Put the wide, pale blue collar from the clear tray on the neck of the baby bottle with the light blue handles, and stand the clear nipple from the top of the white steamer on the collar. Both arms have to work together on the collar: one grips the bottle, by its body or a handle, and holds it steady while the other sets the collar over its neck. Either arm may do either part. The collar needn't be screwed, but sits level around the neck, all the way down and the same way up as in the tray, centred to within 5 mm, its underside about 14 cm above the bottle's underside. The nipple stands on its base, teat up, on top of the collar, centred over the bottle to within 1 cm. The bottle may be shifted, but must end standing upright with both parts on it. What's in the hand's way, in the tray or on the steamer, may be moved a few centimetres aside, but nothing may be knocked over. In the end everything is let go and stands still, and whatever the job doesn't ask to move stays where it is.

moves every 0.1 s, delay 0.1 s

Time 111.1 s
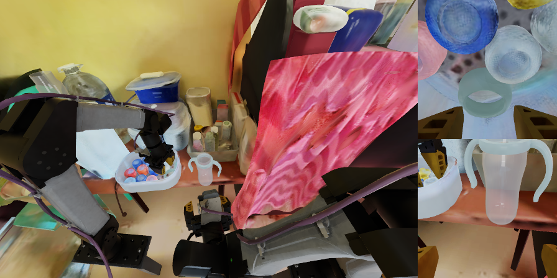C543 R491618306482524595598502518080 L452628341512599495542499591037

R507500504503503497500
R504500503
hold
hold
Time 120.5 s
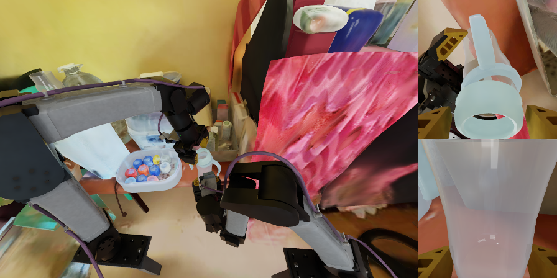C543 R490634336485507599599499515054 L489598334526596507542482589057

L504507504
L504508504
L504510503
L503510503
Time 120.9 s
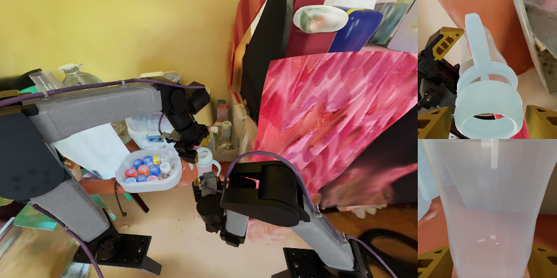C543 R490634336485507599599499515054 L489598335527596508542481589057

L502510502
L502511501494500506490
L502512501490500510490
L502512501487500514490
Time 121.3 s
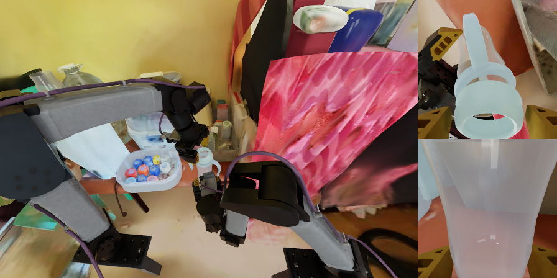C543 R490634336485507599599499515054 L490599335526596508542482589057

L500509500486500515490
L498505498490500511490
L497503498494500508490
L498502498496500505490
